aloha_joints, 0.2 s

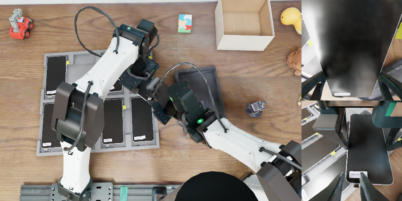R joints 39 86 38 10 -11 -7, 292 22 108, 48 63 -61, 78 -63 -2, 25. L joints -27 123 104 -74 7 -76, 355 56 96, -9 -9 -99, 77 -64 -1, 76. Camera 18 15 885, 33 1 -94, 0 -100 -2
[-0.466, 2.144, 1.820, -1.290, 0.129, -1.327, 0.83, 0.676, 1.497, 0.659, 0.175, -0.199, -0.115, 0.27]

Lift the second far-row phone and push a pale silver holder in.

[-0.463, 2.145, 1.816, -1.290, 0.102, -1.326, 0.66, 0.666, 1.516, 0.608, 0.162, -0.196, -0.135, 0.28]
